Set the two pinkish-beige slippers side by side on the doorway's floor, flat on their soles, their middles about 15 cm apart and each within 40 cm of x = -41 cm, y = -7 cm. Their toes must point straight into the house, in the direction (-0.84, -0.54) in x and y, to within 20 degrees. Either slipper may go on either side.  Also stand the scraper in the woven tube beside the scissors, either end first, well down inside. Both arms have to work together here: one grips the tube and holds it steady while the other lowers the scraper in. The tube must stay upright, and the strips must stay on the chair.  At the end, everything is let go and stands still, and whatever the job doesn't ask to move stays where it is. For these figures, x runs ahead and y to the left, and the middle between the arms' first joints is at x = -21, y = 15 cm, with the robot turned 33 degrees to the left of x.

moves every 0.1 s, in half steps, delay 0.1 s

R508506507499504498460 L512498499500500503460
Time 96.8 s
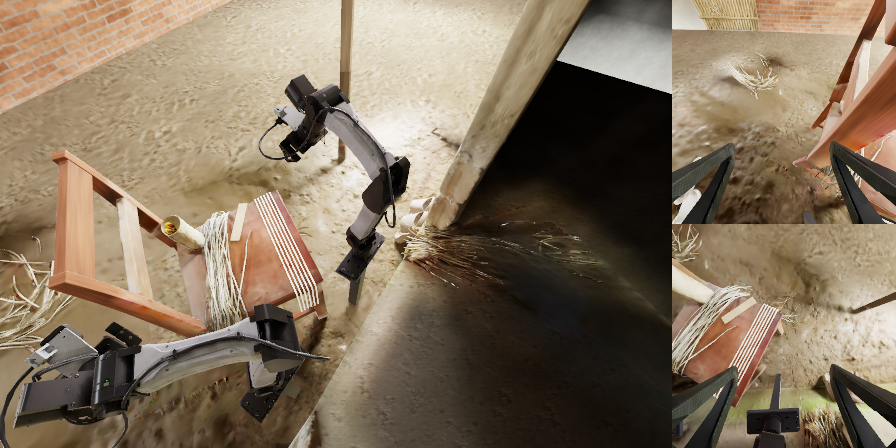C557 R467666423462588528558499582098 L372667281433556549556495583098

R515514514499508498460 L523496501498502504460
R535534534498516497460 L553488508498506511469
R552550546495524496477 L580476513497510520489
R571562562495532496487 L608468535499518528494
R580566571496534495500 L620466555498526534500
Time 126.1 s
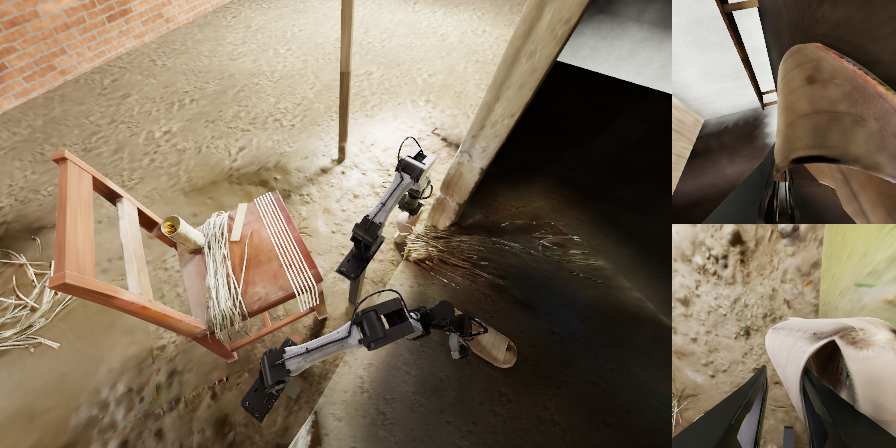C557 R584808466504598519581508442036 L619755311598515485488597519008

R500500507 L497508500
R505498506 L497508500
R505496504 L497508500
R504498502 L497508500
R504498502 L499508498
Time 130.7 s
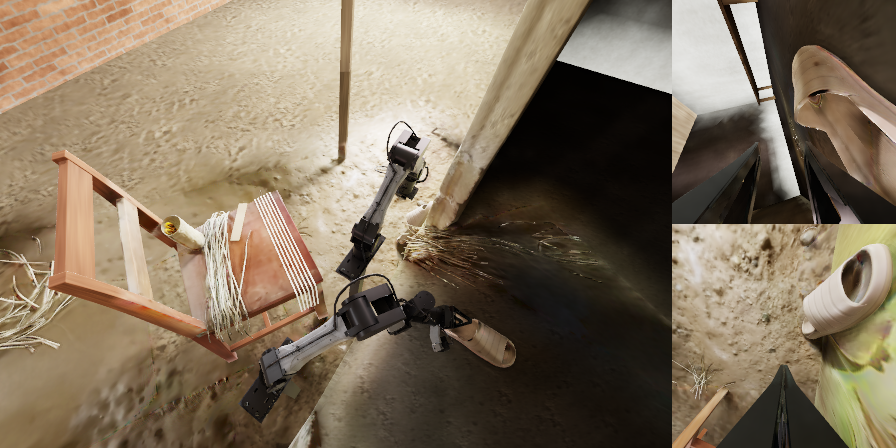C557 R573784468500598518584510446000 L601745315597520489482597516046

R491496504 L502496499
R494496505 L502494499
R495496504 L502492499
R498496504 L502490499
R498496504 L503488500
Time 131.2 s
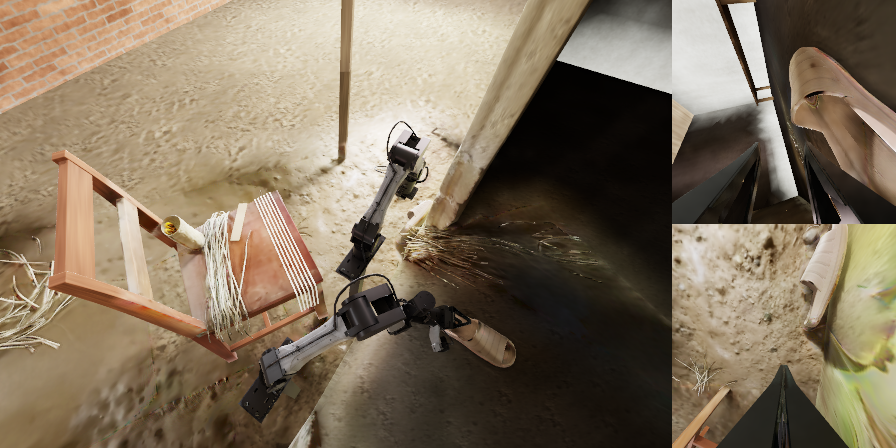C557 R572784468498598518584511447000 L601746315597521489481597515046

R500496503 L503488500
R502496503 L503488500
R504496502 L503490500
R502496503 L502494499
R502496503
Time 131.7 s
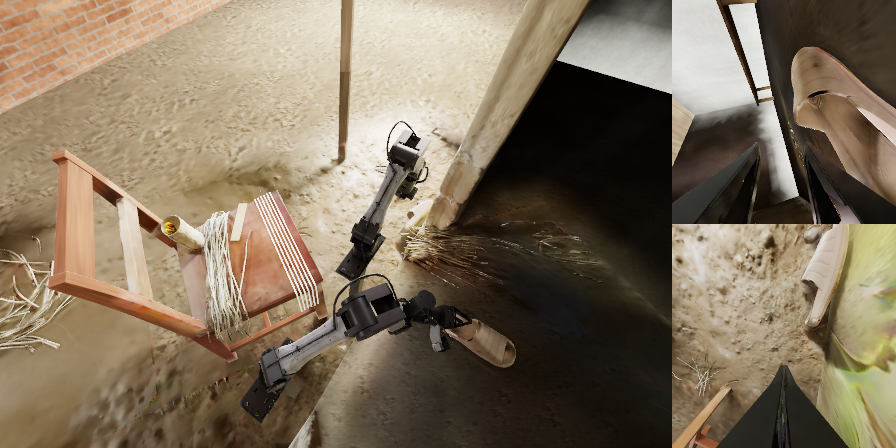C557 R572784468498598518584512447000 L601745315597521488481597515046

R502496503
R502496503
R508508504502500496540
R514518505502502493540
R529546506504506485540
R542576506503510478531
R552610504503512470523
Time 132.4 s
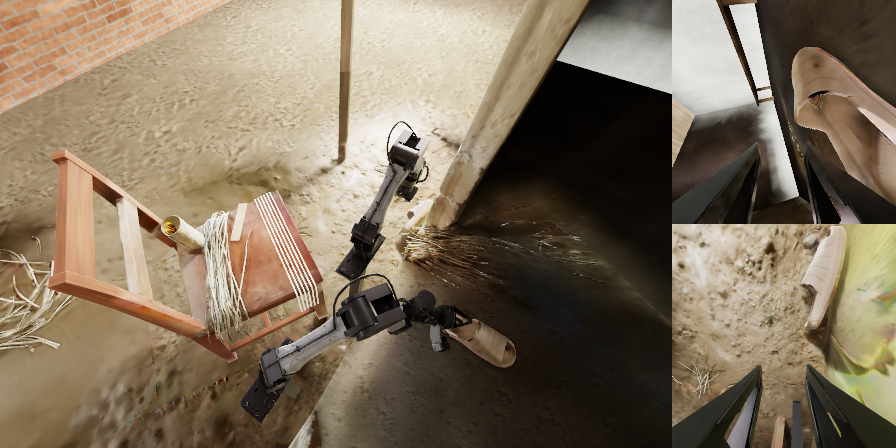C557 R573785470500598521583511446054 L601745315597521488481597515046

R560630500502516466508
R567630503504516462500
R576620511508518457500
R579606516511518457500
R578598515511518457500
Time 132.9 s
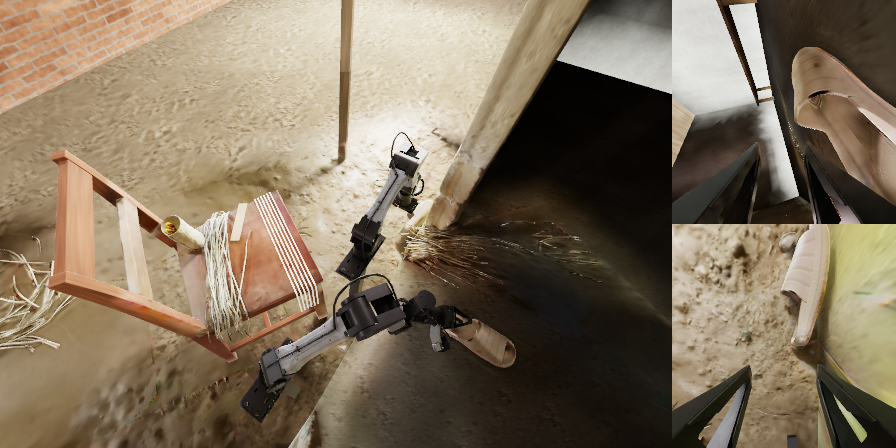C557 R581808470518596521580498440070 L601745315597521488481597515046

R563576508508514464500
R550560500506512471500
R534536495503510480500
R525522494502508486500
R518516491500506490500
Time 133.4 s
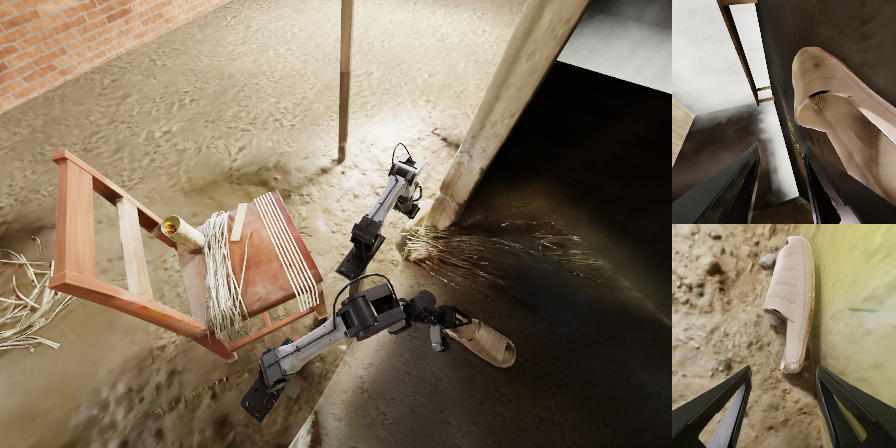C557 R589819473533591523575489435070 L601745315597520488481597515046

R512518486498504491500
R509520486500504493500
R508520484498504494500
R505520484496504495500
R503514488
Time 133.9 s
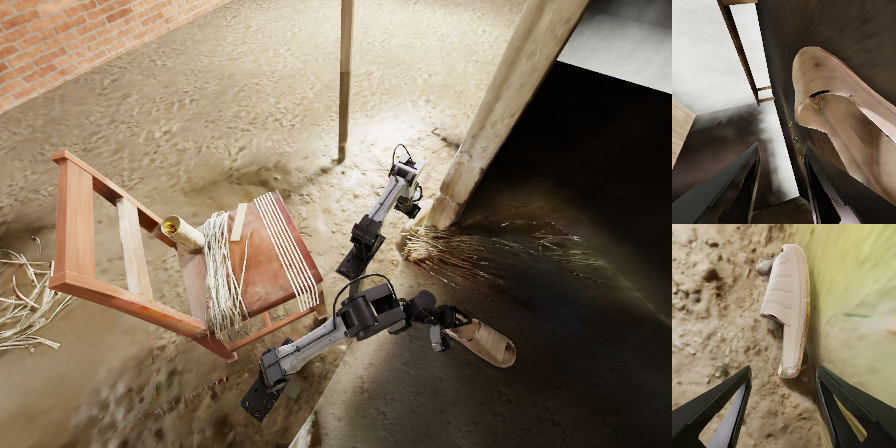C557 R591820472536590523574487434070 L601745315597520488482597515046

R502506496
R502498503
R502496506
hold
hold
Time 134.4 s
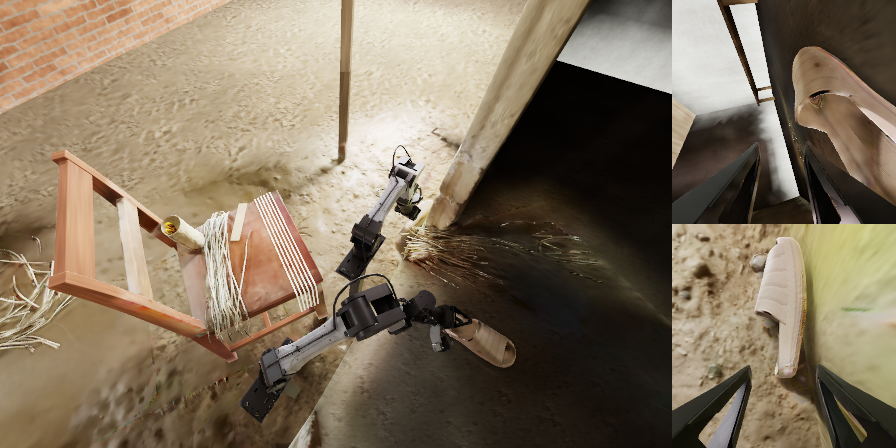C557 R592821471538590522573486433070 L601745315597520488482597515046

hold
R500510500500500497492
R504518502500502493492
R513540500501506484500
R519558496499508476500
R520566497499508476500
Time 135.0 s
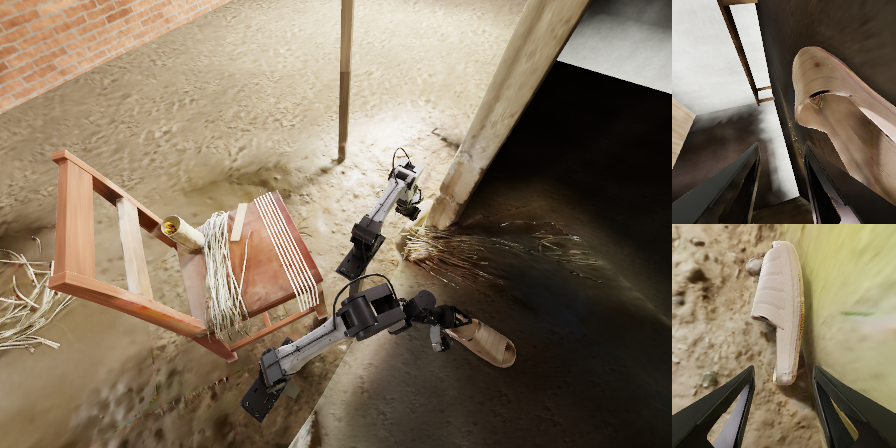C557 R594824472543588522571483432062 L601745315597520488482597515046

R521564502499506478500
R527548510499504486500
R533536518500502490500
R532530516498500494500
R526536508
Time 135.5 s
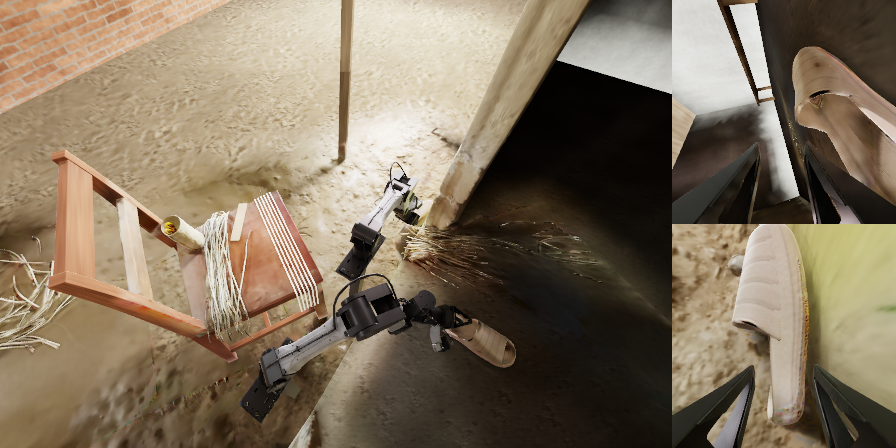C557 R599837474553582522566477429062 L601745315597520488482597515046

R516538491491500502500
R507538480490498503500
R495530476489498506500
R491518482491496504500
R494510489492496503500
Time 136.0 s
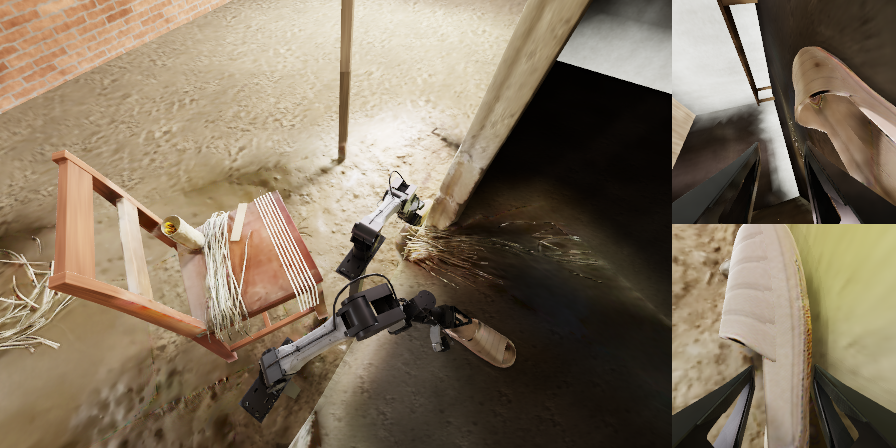C557 R603841475554581521565476428062 L601745315597520488482597515046

R495504494494496502500
R496504495494496502500
R498504494494496502500
R498504494
R499502496
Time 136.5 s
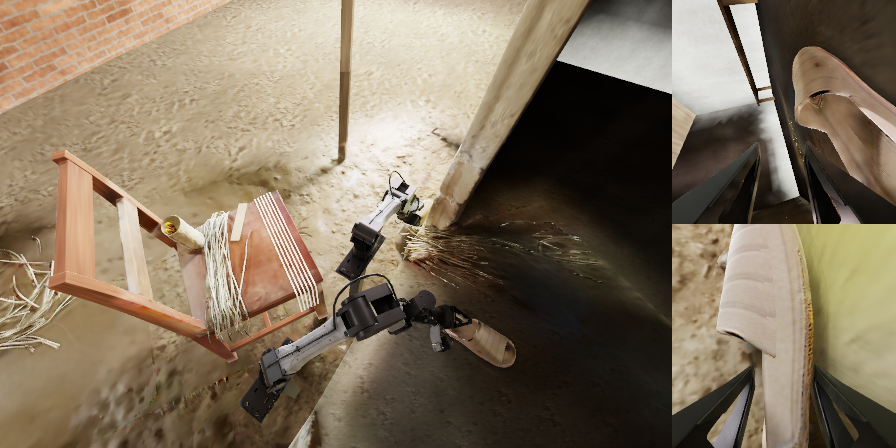C557 R602842474553582520566475429062 L601745315597520488482597515046

hold
hold
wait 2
R500508500
R499516498
R499516498
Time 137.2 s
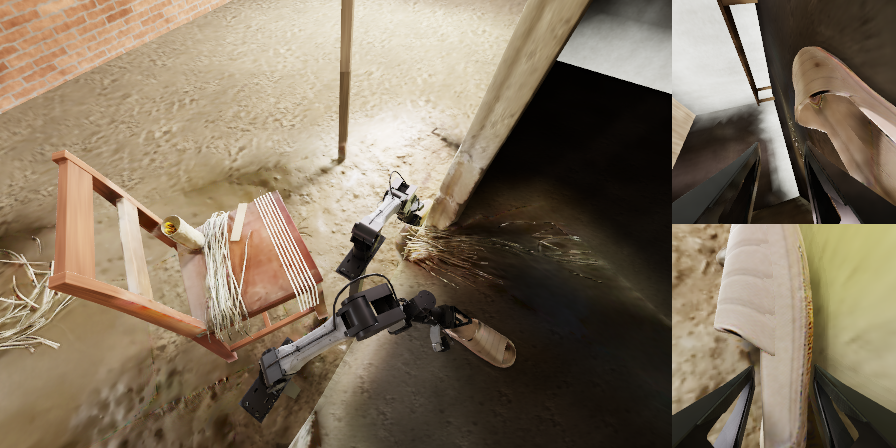C557 R603842474553582520566474430062 L601745315597520488482597515046

R495514494
R494510492
R496506498
R496506498
R496506498
R496504498
hold
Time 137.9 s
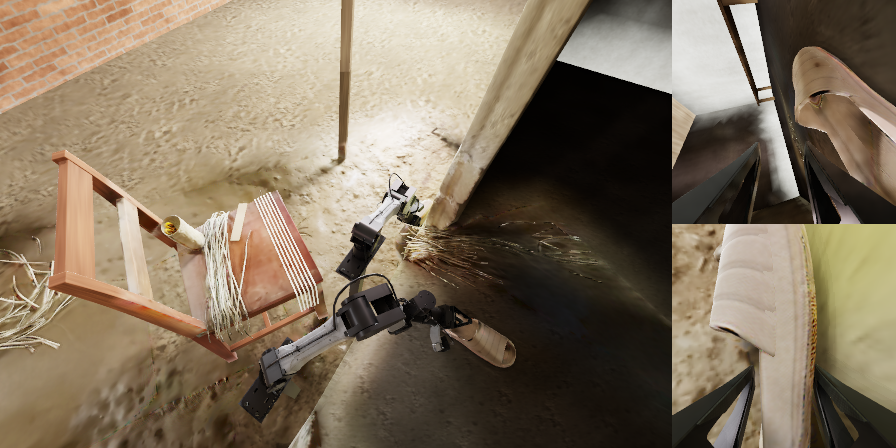C557 R602844474553583519566474430062 L601745315597520488482597515046

hold
hold
R500500500500500500460
R500500500500500500460
R498500501500500500460
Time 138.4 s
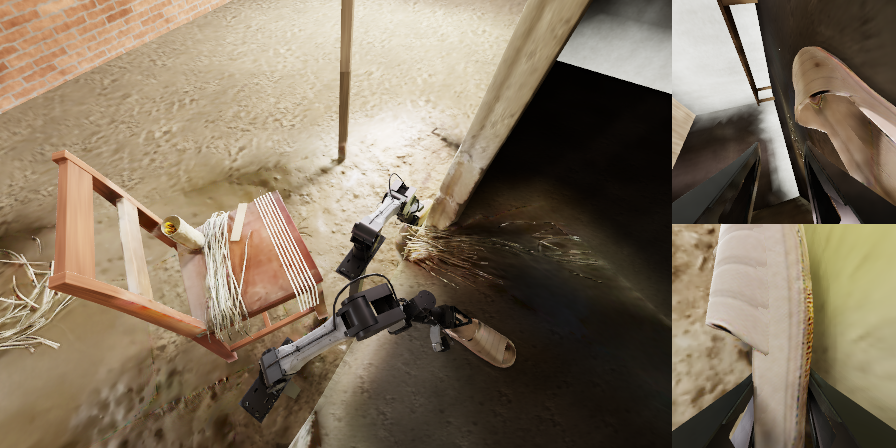C557 R602844474553583520566474430035 L601745315597520488482597515046

R500500500500500500473
R500500500500500500477
R500500500500500500477
R500500500500500500477
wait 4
R497494500 L498492501500500500540
R494486499 L496484501500500500540
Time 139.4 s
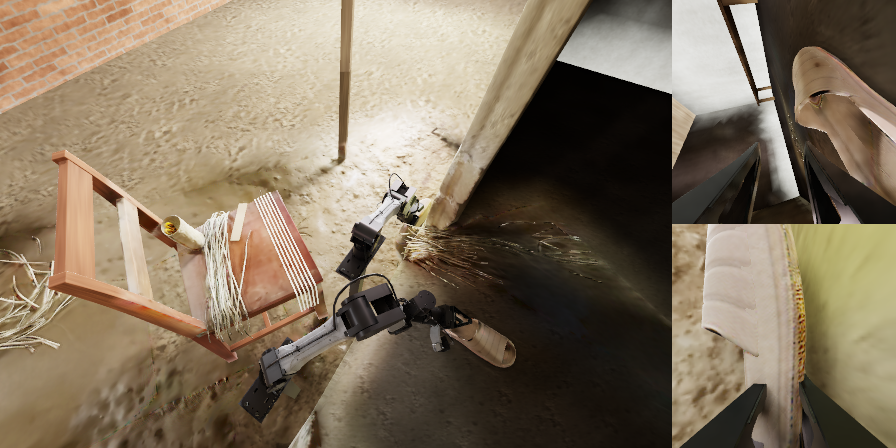C557 R602844474553583520567475430023 L601745315597520488482597515055

R489468498 L483468507498498501530
R484448499 L471448514497494500510
R479424505 L443430530490486497505
R481400521 L424420546484480495500
R484376542508498494490 L396420572477470492500
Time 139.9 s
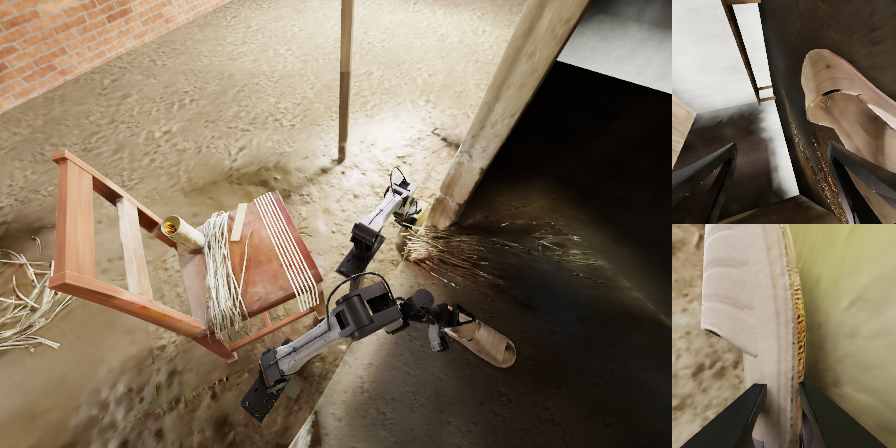C557 R596842467549586515568473432023 L596737315597520490482598513094

R491358559516498491490 L381418585472462489500
R488342568516496491490 L373416584470460483500
R481334569515494494490 L372412579467458479500
R460332557509488498490 L370412573468458477500
R440336544502482506490 L366414571468458477500
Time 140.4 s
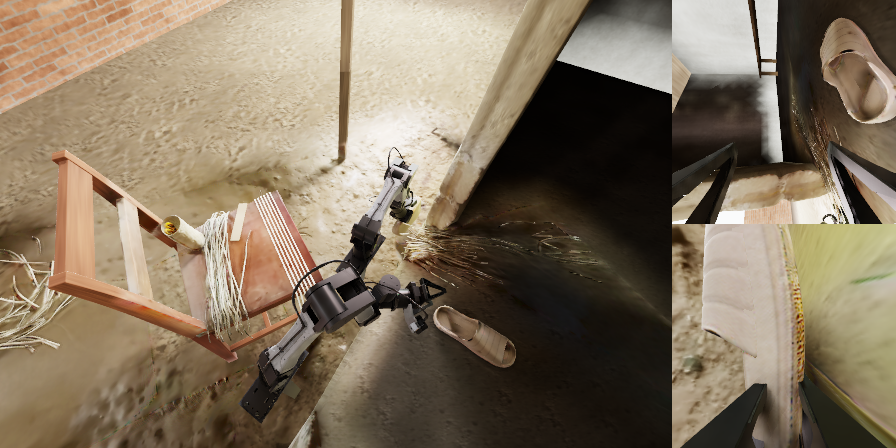C557 R586823467545588513573472437023 L572723330599514510487599491094

R426342527497478512490 L362418569468456474500
R417348516492474516490 L358424567468456474500
R412350505489472518490 L354436565468454474500
R409354498487470520490 L350444563467454472500
R406354490487468520490 L348454560469454471500
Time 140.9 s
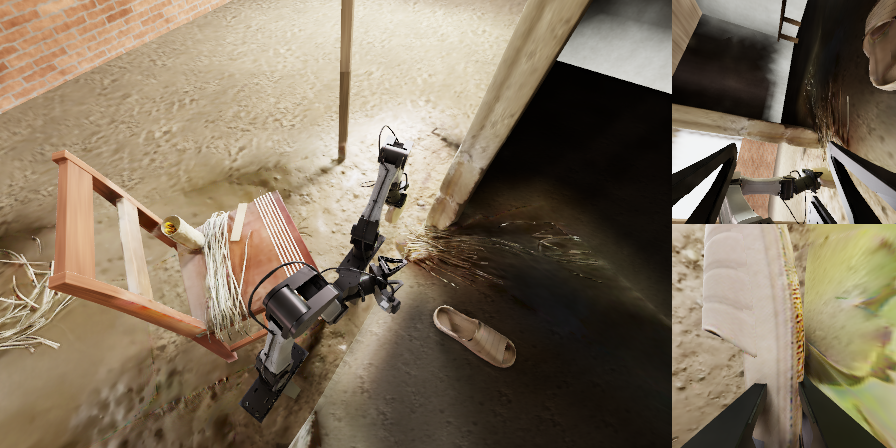C557 R571797468534593513584476451022 L545708343593504536507596472094

R404356484487468522490 L347462559467454469500
R401358476487468522490 L344472555467452469500
R400360472488468524490 L342476552468452467500
R397364464488466524490 L338484547468450467500
R395366458486466525490 L339492544469450465500
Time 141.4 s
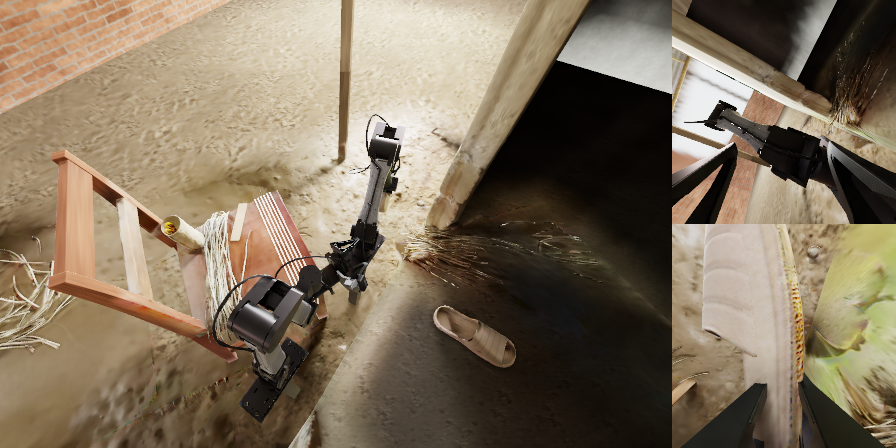C557 R553771466519597512594485470022 L513700356577497564535586462094

R391368454486466525490 L338500540471450464500
R390370449486466525490 L337506536471450461500
R389372440488466524490 L335510530473448460500
R388374436488466524490 L337510526475448459500
R387374432491466524490 L338514520479448458500
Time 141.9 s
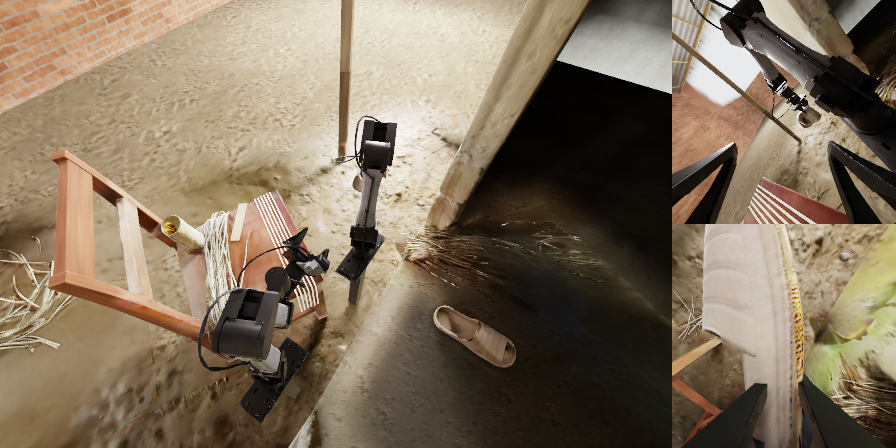C557 R533747460505599509600496491022 L480698365548496588565568468094

R387376427491466524490 L336522517479448458500
R387378424492466526490 L335532512480448455500
R387380422493466525490 L336540510480448455500
R389384413493466525490 L337546508481448454500
R390388405493464525490 L334542508487446455500
